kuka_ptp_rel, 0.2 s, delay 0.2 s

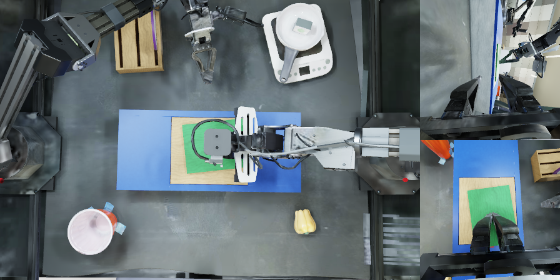R joints -3 0 30 4 23 -5, 13 -26 110, 0 58 -81, 100 0 0, 0. L joints 42 55 -35 -64 106 27, 170 -1 100, -92 -26 -30, -29 -8 95, 40. Camera -17 -1 848, 6 -1 -100, 0 -100 1

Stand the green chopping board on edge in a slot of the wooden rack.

R: PTP_REL {A1 3.02, A2 -0.94, A3 -0.73, A4 -4.34, A5 1.73, A6 6.50}
L: PTP_REL {A1 0.03, A2 0.15, A3 -0.30, A4 -0.03, A5 0.09, A6 -0.12}
L: GRIP(40.2)
